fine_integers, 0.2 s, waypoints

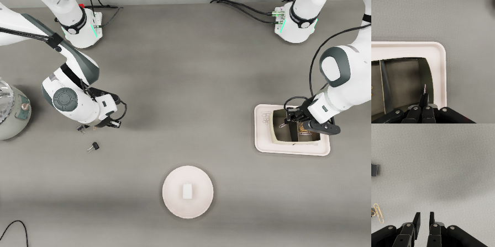R 493 -311 76, -14 4 -99, 31 95 -1, 18. L 505 392 133, 0 -36 -93, -7 -93 36, 1. Camera 835 42 1035, -34 -4 -94, -1 100 -4
49297,-31146,7641,-4711,-29620,-209,1813,50536,39184,13263,27667,-951,183,137

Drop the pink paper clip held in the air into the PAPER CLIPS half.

49685,-36102,6875,-2296,-30497,-111,1770,48564,43771,14206,28279,-545,-24,0
